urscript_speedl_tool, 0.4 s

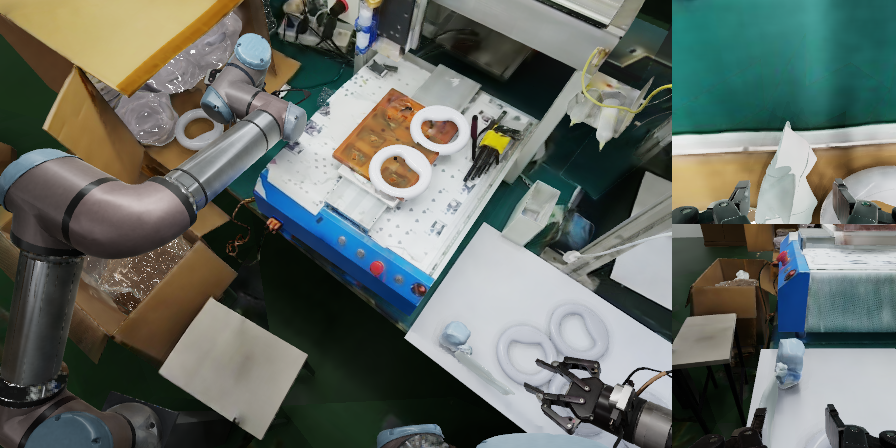R 393 862 57, -64 62 46, 59 1 81, 49. L -269 932 765, -31 92 24, -63 -1 -77, 68. Camera 994, 0 91 41, 100 0 0

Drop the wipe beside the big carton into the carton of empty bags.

speedl(in_tool([0.000, 0.000, 0.000, 0.00, 0.00, 0.00]), a=5) # right
rq_move(112) # right
speedl(in_tool([-0.002, -0.003, 0.022, 0.02, 0.01, 0.03]), a=5) # left
rq_move(56) # left
